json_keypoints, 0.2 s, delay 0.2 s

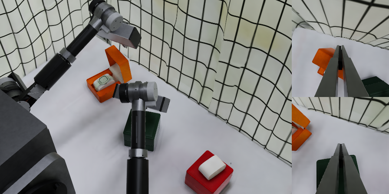R 548 23 115, 57 16 -80, 31 -95 3, 0. L 648 222 177, 45 10 -89, 22 -98 0, 0. Camera -55 -454 1092, 48 40 -78, 64 -77 0
{"right": {"points": [479.3, 3.6, 211.7, 544.9, 32.3, 114.9, 551.0, 13.2, 115.5]}, "left": {"points": [593.2, 209.9, 283.4, 649.9, 212.2, 177.2, 645.6, 231.7, 177.2]}}

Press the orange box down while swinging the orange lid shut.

{"right": {"points": [457.6, 97.1, 168.3, 535.0, 144.9, 89.4, 543.9, 127.0, 89.9]}, "left": {"points": [593.2, 210.0, 283.4, 649.9, 212.2, 177.2, 645.6, 231.8, 177.2]}}
